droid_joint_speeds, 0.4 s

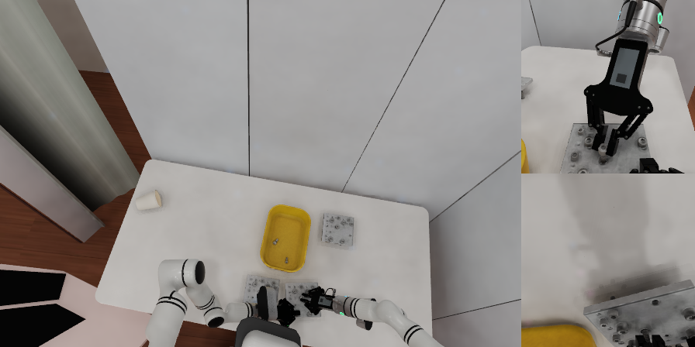R joints 16 74 37 85 119 -31 -89, 262 -137 57, 18 66 -73, -97 25 -1, 12. L joints -74 -111 30 -82 61 44 29, 211 -114 54, 15 -80 -58, -98 -18 -1, 0. Camera 47 24 1359, 46 3 -89, 11 -99 2

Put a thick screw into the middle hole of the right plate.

[0.00, 0.02, 0.00, -0.03, 0.00, -0.01, -0.02, 1.00, 0.00, 0.00, 0.00, 0.00, 0.00, 0.00, 0.00, 1.00]
